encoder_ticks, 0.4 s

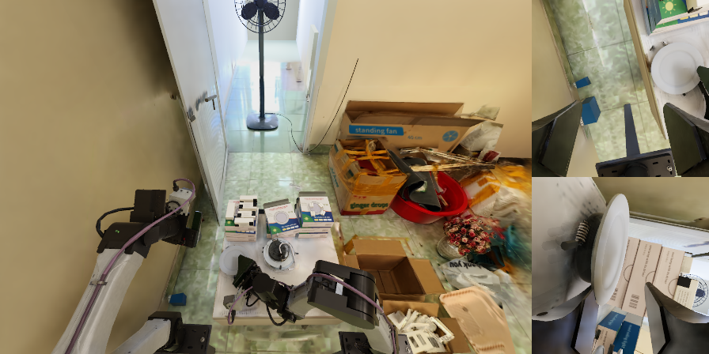R joints 71 121 44 57 16 -84, 230 124 50, 55 77 -32, 19 26 95, 46. L joints 0 60 66 -57 9 11, 250 291 232, 63 -16 -76, -25 -97 0, 86. Camera -77 23 837, 69 3 -72, 4 -100 0
2860,3428,2553,2702,2229,1087,46,2051,2725,2794,1402,2154,2178,86

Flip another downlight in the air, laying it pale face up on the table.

2867,3380,2497,2768,2244,1085,46,2051,2725,2794,1402,2154,2178,87
